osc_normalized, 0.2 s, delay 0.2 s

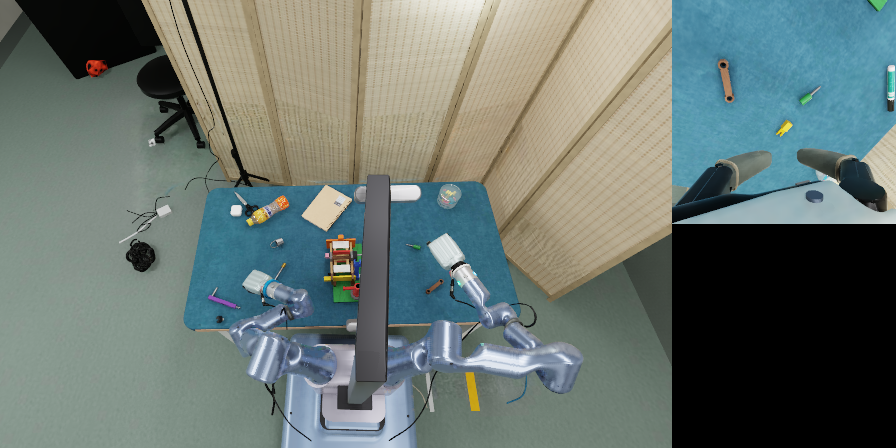R 366 -303 271, 33 -4 -94, 80 55 26, 21, tips -6 74 132, -4 119 139, -12 86 85, -30 86 81, -49 91 78. L 334 338 73, 19 -11 -97, 47 88 -1, 23, tips -8 71 134, -6 119 141, 5 86 85, 23 87 81, 41 93 78. Camera -154 43 1403, 49 1 -87, -1 -100 -1

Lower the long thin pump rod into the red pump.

[0.000, 0.000, 0.000, 0.000, 0.000, 0.000, 0.48, 0.000, 0.000, 0.000, 0.000, 0.000, 0.000, 0.000, 0.000, 0.000, 0.000, 0.000, 0.000, 0.000, 0.000, 0.000, -0.020, -0.008, -0.030, 0.003, 0.005, 0.017, 0.46, 0.000, 0.000, 0.000, 0.000, 0.000, 0.000, 0.000, 0.000, 0.000, 0.000, 0.000, 0.000, 0.000, 0.000, 0.000]
